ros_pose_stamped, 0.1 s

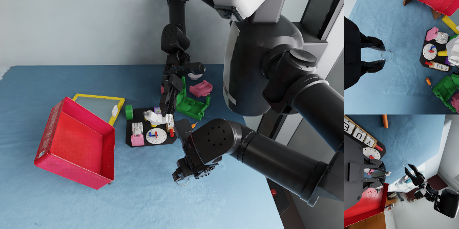R 333 94 150, 20 86 -47, 53 31 79, 18. L 268 298 41, 13 -31 -94, -94 -35 -1, 32. Camera 315 703 724, -1 -73 -68, -100 1 0
right_pose: {position: {x: 0.3329, y: 0.0939, z: 0.1505}, orientation: {x: -0.288, y: -0.807, z: -0.513, w: 0.060}}
right_gripper: {position: 0.0180}
left_pose: {position: {x: 0.2684, y: 0.2976, z: 0.0410}, orientation: {x: 0.809, y: -0.562, z: 0.143, w: 0.094}}
left_gripper: {position: 0.0324}

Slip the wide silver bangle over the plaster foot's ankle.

right_pose: {position: {x: 0.3329, y: 0.0939, z: 0.1505}, orientation: {x: -0.287, y: -0.806, z: -0.513, w: 0.059}}
right_gripper: {position: 0.0000}
left_pose: {position: {x: 0.2694, y: 0.2945, z: 0.0322}, orientation: {x: 0.807, y: -0.565, z: 0.142, w: 0.100}}
left_gripper: {position: 0.0598}
